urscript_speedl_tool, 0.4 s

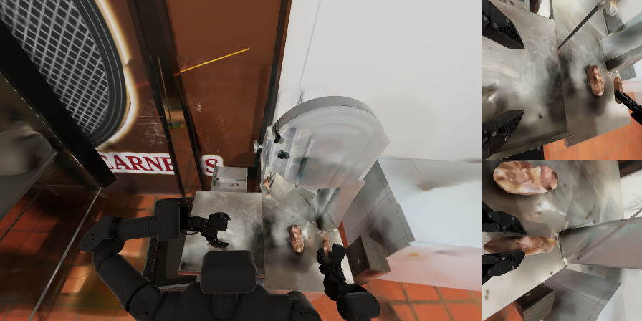R 419 1044 337, 23 68 69, 95 1 -33, 30. L -48 941 396, 61 77 18, -4 25 -97, 102. Camera 1602, 0 74 67, 100 0 0

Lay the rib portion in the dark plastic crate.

speedl(in_tool([0.045, -0.058, -0.063, 0.00, 0.00, 0.00]), a=5) # right
rq_move(255) # right
speedl(in_tool([0.000, 0.000, 0.000, 0.00, 0.00, 0.00]), a=5) # left
rq_move(12) # left
